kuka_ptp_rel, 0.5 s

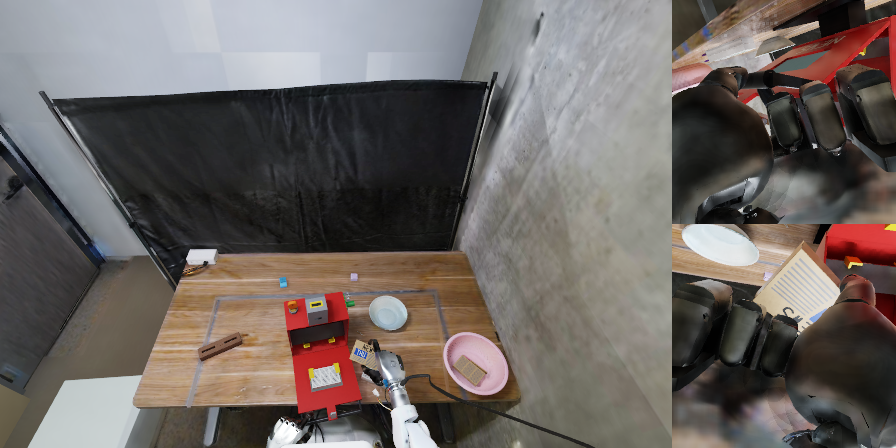R joints -98 -72 -14 -163 -26 -60 -31, 377 -156 214, 56 46 -69, -82 40 -40, 64, tips -3 -121 247, -4 -201 248, 13 -140 144, 30 -147 140, 45 -146 122. L joints 110 21 6 -110 92 -20 55, 223 47 72, 53 -66 -53, 72 3 69, 13, tips -36 147 235, -37 168 234, -17 145 148, 0 151 137, 18 158 128. Camera -85 -9 1340, 71 -4 -71, -5 -100 1

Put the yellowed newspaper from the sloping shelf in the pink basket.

R: PTP_REL {A1 -23.95, A2 12.91, A3 19.29, A4 -3.26, A5 -0.74, A6 3.77, A7 3.76}
R: GRIP(20.8)
L: GRIP(0.0)
